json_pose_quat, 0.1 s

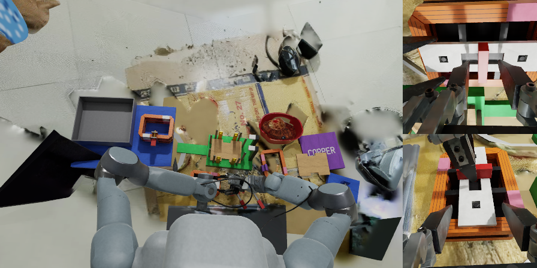R 333 -48 50, 7 82 -58, 100 -8 0, 57. L 332 9 61, 26 -2 -97, 7 100 0, 31. Camera 71 31 1518, 33 1 -95, 6 -100 1
{"right": {"position": [0.333, -0.048, 0.050], "rotation": [0.312, -0.652, -0.602, -0.339], "gripper": 0.057}, "left": {"position": [0.332, 0.009, 0.061], "rotation": [0.131, 0.034, 0.991, -0.007], "gripper": 0.031}}

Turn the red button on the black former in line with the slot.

{"right": {"position": [0.332, -0.044, 0.048], "gripper": 0.017}, "left": {"position": [0.333, 0.007, 0.058], "rotation": [0.131, 0.038, 0.991, -0.007], "gripper": 0.000}}
